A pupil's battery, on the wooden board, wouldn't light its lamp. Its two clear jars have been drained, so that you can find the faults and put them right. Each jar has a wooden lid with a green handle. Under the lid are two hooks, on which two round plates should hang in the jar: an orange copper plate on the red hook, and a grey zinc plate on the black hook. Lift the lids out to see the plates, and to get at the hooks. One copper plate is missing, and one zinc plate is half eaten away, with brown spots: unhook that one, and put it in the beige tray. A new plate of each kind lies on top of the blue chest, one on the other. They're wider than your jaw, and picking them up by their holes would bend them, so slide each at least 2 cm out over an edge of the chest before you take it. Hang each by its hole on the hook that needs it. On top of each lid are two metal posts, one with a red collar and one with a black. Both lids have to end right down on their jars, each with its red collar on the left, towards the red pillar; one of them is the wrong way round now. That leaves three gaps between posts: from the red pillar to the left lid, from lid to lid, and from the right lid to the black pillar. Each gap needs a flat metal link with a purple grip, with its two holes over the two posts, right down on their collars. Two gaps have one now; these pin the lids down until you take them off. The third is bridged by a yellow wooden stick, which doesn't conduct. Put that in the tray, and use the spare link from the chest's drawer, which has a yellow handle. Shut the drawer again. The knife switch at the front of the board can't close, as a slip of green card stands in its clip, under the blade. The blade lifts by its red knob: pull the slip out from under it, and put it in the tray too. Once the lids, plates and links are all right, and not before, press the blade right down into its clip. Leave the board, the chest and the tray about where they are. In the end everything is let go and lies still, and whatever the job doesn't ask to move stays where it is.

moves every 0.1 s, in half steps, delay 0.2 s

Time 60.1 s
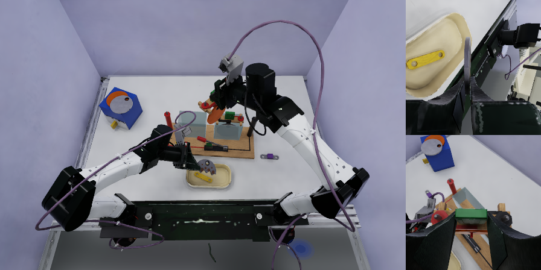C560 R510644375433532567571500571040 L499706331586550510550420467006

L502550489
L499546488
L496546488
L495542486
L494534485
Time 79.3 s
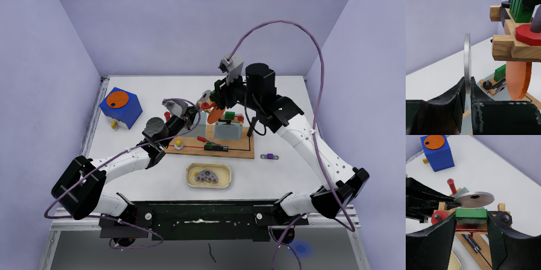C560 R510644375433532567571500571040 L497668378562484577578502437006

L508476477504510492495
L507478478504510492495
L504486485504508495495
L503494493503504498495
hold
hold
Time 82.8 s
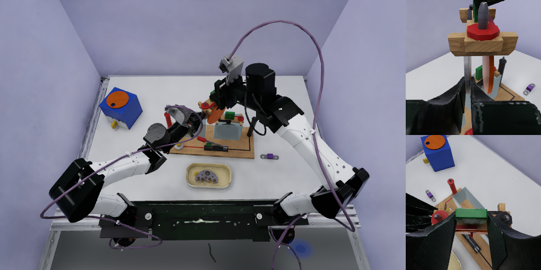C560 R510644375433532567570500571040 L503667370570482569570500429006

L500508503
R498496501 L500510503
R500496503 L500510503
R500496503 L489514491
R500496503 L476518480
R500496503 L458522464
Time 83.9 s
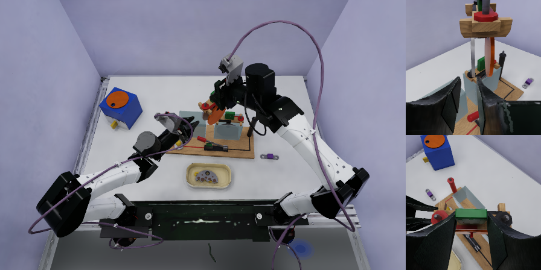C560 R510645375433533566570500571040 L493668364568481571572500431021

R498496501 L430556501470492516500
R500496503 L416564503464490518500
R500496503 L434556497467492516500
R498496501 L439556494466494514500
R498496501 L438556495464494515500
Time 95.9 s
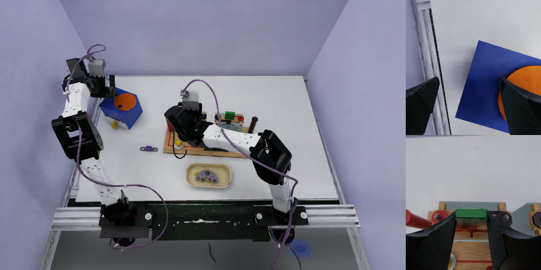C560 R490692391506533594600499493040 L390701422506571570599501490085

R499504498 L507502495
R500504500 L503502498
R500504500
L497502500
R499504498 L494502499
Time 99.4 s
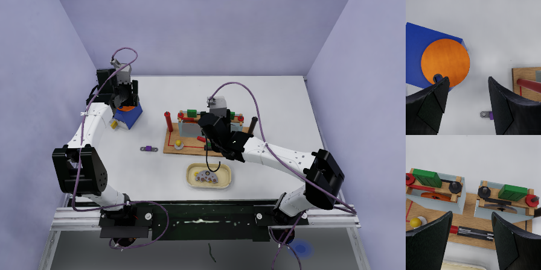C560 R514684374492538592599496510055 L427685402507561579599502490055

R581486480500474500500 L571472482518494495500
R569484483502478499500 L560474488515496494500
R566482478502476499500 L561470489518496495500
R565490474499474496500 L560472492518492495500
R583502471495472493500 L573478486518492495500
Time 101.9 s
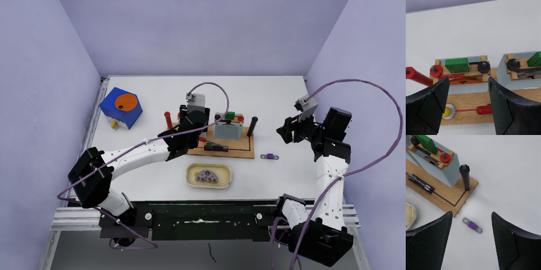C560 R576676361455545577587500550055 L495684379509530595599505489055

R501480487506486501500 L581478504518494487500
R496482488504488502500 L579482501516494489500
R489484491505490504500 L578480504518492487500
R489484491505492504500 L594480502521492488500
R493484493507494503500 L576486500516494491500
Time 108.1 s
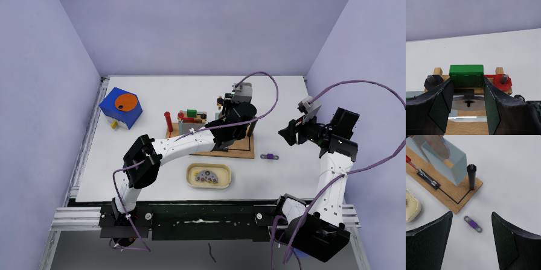C560 R576673359448543574582500557055 L531669388506512599600505494040

L488434494508500487490
L491434494508500487490
L493446497506500488490
L500468500504500492490
L501496502
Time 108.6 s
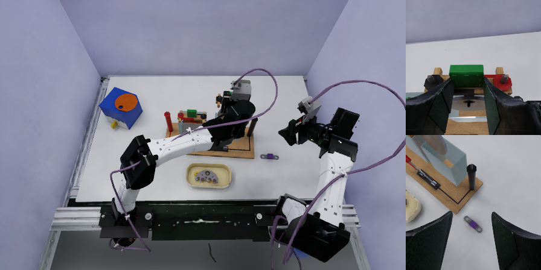C560 R576673359448543574582500557055 L530663387506510599600502494040

L504518502
L505522504
L504522502
L504522502
L504522502
L504520502
L504522502
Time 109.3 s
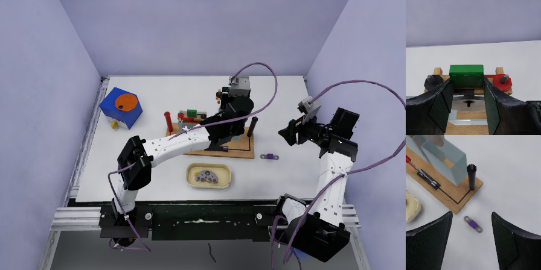C560 R576673359448543574582500557055 L529658387506508599600498494040

L504522502
L504522502
L503520500
L503514500
L500506500
hold
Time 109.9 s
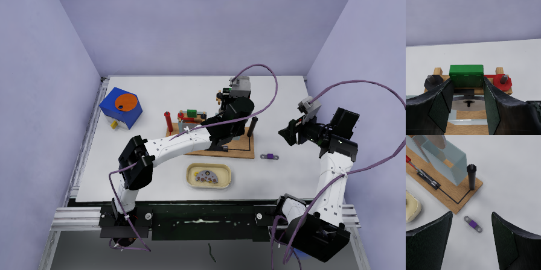C560 R576673359448543574582500557055 L530660387506509599600499494040

hold
hold
L494492495500510500490
L489488491500518500490
L480478482502534499490
L474448474504548495490
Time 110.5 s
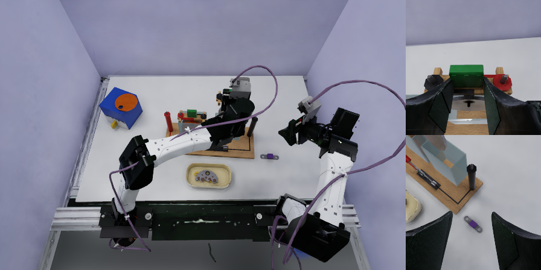C560 R576673359448543574582500557055 L530663387507510599600501493040

L468416471508554487490
L470396472511558480490
L478402469511562480490
L486422463508564487490
L490442461506566491490
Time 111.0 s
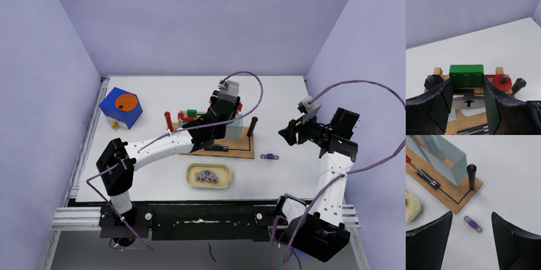C560 R576673359448543574582500557055 L523663383530514594595504469040

L493450459507568493490
R486494500500492500519 L491456452507570493490
R470488502501486502519 L490458451507570493490
R443474503502474503514 L490460448507568493490
R425460504505466504500 L493464444507568493490
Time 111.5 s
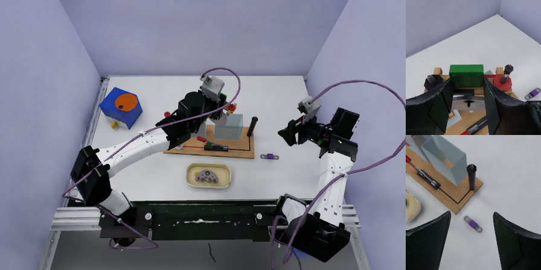C560 R575674359447543573581500558066 L517659380559514580581501441040

R435454504507470503500 L498468448507556493490
R432444504508468504500 L497474446507556495490
R428442502506466505500 L495476447508556494490
R431446502505468507500 L493474451508550494490
R421444499503464508500 L486478452507550493490
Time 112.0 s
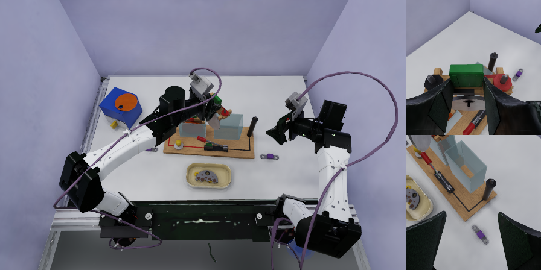C560 R563671360434542563569500572073 L514659375579513559560499420040

R420444497503464508500 L486478449507552493490
R429446496503468508500 L489476449510550493490
R423444495504464509500 L486478449510552493490
R423444495502464510500 L485480447510554493490
R429446496503468508500 L486482449510550493490
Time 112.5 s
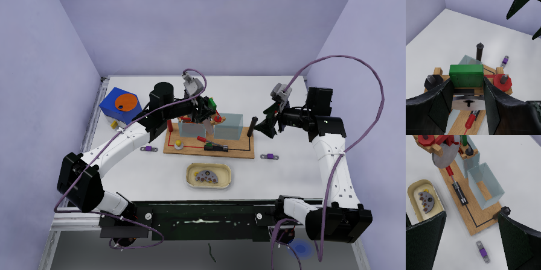C560 R549664362421540547551500586073 L510662372591514540541497409040

R423444495503464508500 L483490451508550494490
R422444494503462508500 L486496452507550495490
R431446492503466508500 L488498455507546495490
R427448493503464508500 L491502462505540497490
R426448488506462508500 L493504469502534496490
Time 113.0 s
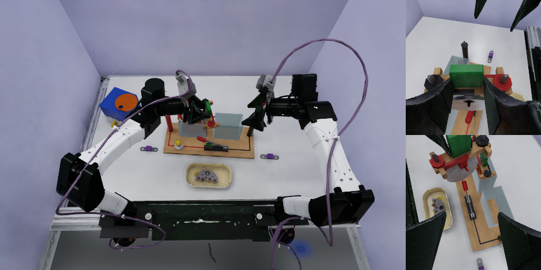C560 R535657363412537529532501595073 L507661367598511519519498402040

R434448490507464507500 L495500472500528497490
R432450489507464507500 L495498479500522497490
R433454488505464507500 L497494482502516499490
R428470487505470507500 L499492484502514499490
R428488487505476507500 L498492487502510499490
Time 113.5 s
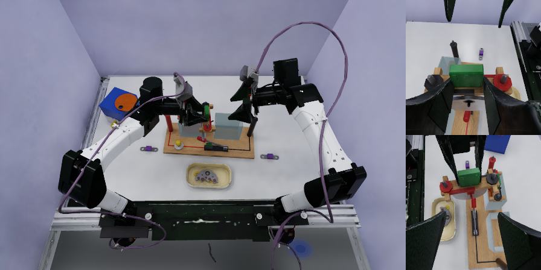C560 R521651364407534511512501599073 L506662364599510506506499400040

R454498486503486505500 L498492490499510498490
R462502495503492505500 L499492491499508498490
R467512501 L498494494499506498490
R465518502 L500492497
R471512503 L500492500
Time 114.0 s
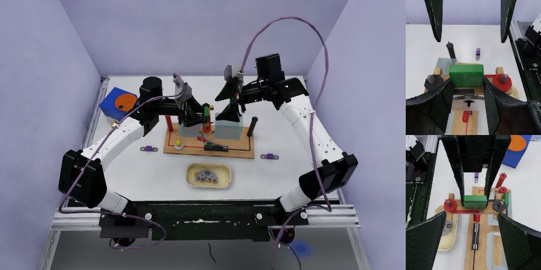C560 R510650362405532500499499600073 L505662362600509502502499400040

R476506507 L501492502
R481502511504504502500 L500494503
R481508508
R482508505
R483504507
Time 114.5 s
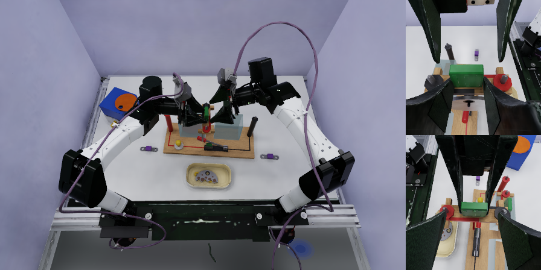C560 R505653362405531498498501600073 L505661362600509500500500400040

R483502507
R483502507
R487502506
R492500506
R497498507
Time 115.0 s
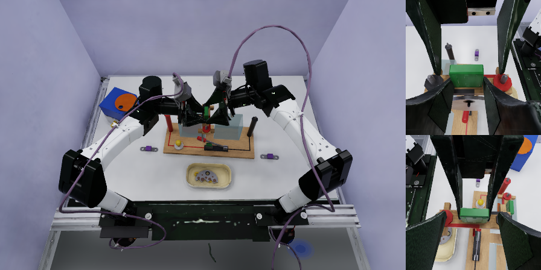C560 R502655362405531498498501600073 L505661362600509500500500400040

R499498506
R499498506
R498498504
R498498504
hold
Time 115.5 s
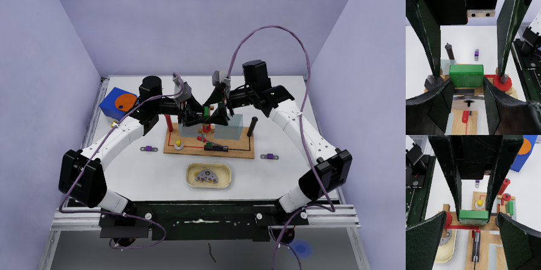C560 R502655362405531499499500600073 L505661362600509500500500400040

hold
hold
hold
R500500500500500500460
R500500500500500500460
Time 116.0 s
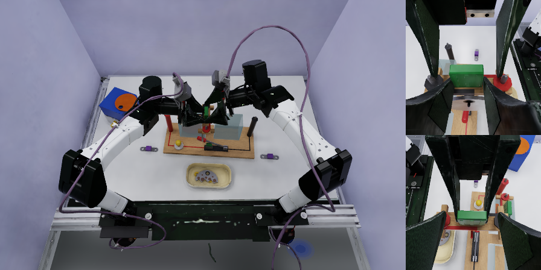C560 R501655363405531500500500600073 L505661362600509500500499400040

R500500500500500500462
R500500497500500500486
R500500497500500500486
R502500499500500500486
hold
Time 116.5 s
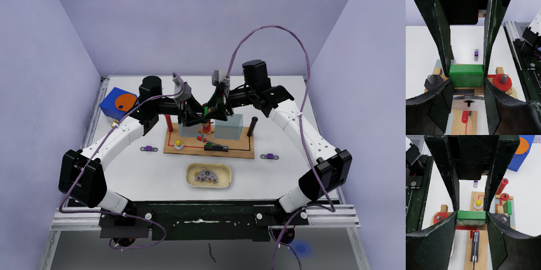C560 R501655363405531500500499600040 L505661362600509500500499400040

hold
L501500502500498500517
L501500502500498500517
L501500502500498500515
R499496498 L502502496
R499490498 L482502495
R499490498 L465502495
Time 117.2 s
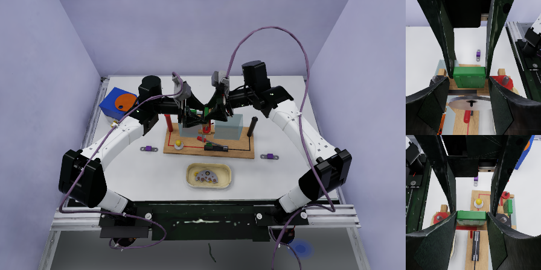C560 R502657363405532500501500600040 L505661363600508502502501400055

R499490498 L435500494
R499490496 L412500493
R499490496 L415504484495506503500
R498490497 L422508476493506500500
R498490497 L428512474488506496500
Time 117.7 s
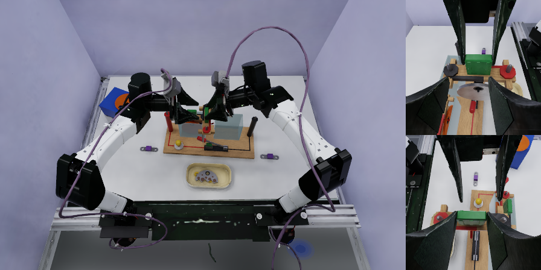C560 R502657363405532501501500600040 L496658366600507507506503400055

R499490498 L442506480488500489500
R499490498 L457506481484496484500
R502486503502506503490 L474502484483494480500
R506480508502516503490 L480494492486490476500
R510470518504532502490 L476484500487482470500
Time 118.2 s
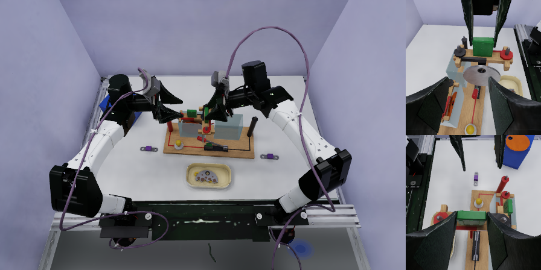C560 R502657363405532500501501600040 L484656366599502512512501401055

R516462526506544501490 L471478508487474468500
R519460533506554501490 L468476513486468463500
R521462541506560501490 L464474518486462459500
R523468550503564500490 L462482522485460457500
R523472554503568500490 L461488525483458455500
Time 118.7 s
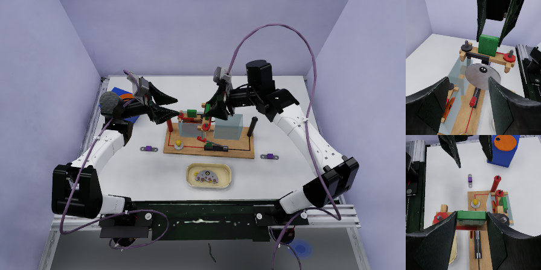C560 R503651364406532514515501599040 L479653367596487523522492403055

R526472558503568500490 L461492528483458455500
R529466558506570501490 L459496529482456454500
R531458559507568503490 L457500533482456454500
R533450557511568505490 L455502534482456454500
R533444550512558506490 L454504532482456454500
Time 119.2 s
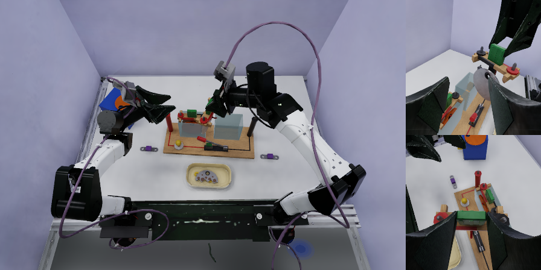C560 R505649368416536541545502589040 L474650371583468545540479411055

R531444544513550508490 L453506533482454454500
R529450534513536508490 L455508529483456455500
R524456527512528506490 L452508529483454455500
R520460522512520506490 L450512530483454455500
R517458517512516506490 L449514528483454455500
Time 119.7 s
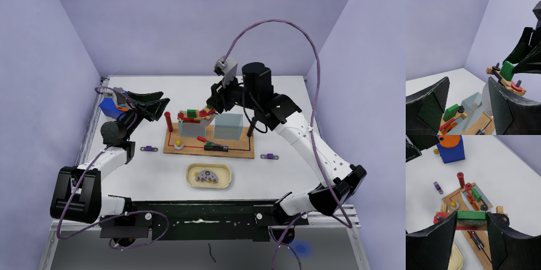C560 R507647373428537558563501578040 L467649376560454566552461424055

R514460517512514506490 L446516528482454457500
R514460517513514505490 L445520529482454457500
R513462515512512506490 L445526529480454458500
R508470511511510505490 L445530529480454458500
R503476508509506506490 L446538531479456459500
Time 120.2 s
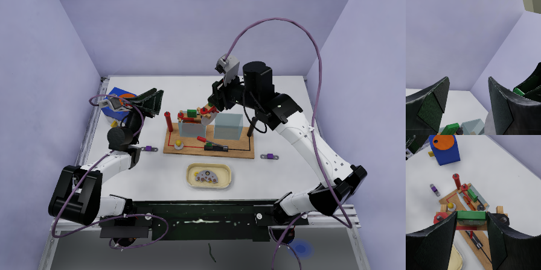C560 R508645374431536562567500574040 L460646381529446579556443440055

R499482506508502504490 L445542533476456458500
R496488505505500504490 L447540532477456460500
R496496501 L447534530477456460500
L450526530480456461500
R497504500 L450518530481456459500
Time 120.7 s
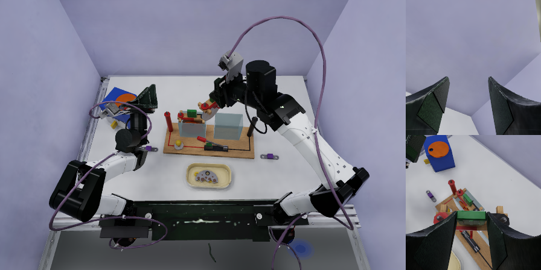C560 R510641375432532566570499572040 L453648385495450587551424460055

R497506500 L453526531480456461500
R499506498 L453538531478456462500
R500506500 L456558531476458463500
R500506500 L459574531475458464500
R499506498 L462596529473460465500
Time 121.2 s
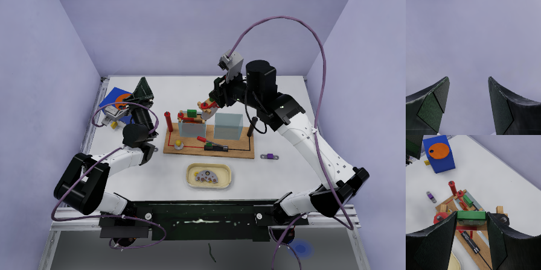C560 R509641375432531567570499572040 L444646389461460583537411474055

R500506500 L464606525476462466500
R500506500 L474586516482472474500
R500506500 L476588512485476479500
R500506500 L481590508488478479500
R500506500 L482604513486478480500
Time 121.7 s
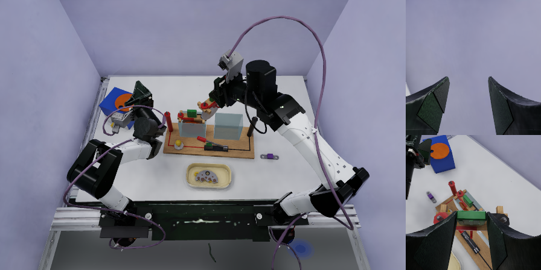C560 R509641375432531567570499572040 L437659394437479575520403490055

R500506500 L489588512486484488500
R500506500 L490588510489486488500
R500504500 L489588508489486488500
R500504500 L486606512488484486500
R500506500 L490592510487486492500
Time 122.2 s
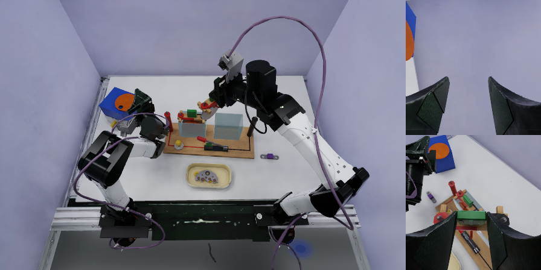C560 R509641375432531567570499572040 L434673395427490567509401495055

R500504500 L490596510487486492500
R500504500 L489600508486486490500
R500504500 L489596508484488491500
R500504500 L478600513483488493500
R500504500 L468598517482488495500
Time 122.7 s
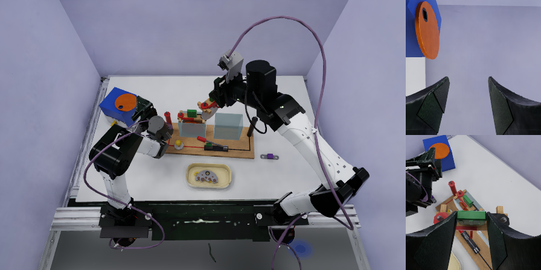C560 R509641375432531567570499572040 L433686396421497561499400494055

R500504500 L473584514480490499500
R500504500 L467572516481494504500
R500504500 L467556516482498505500
R500504500 L470544516485498506500
R500504500 L472538520485502506500
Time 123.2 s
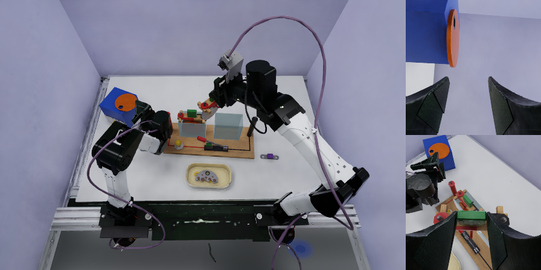C560 R509641375432531567570499572040 L428695399417503556494400495055

R500504500 L481528518486504505500
R500504500 L484528519486506505500
R500504500 L483530517485504506500
L490532514485506506500
R500504500 L490532514485506506500
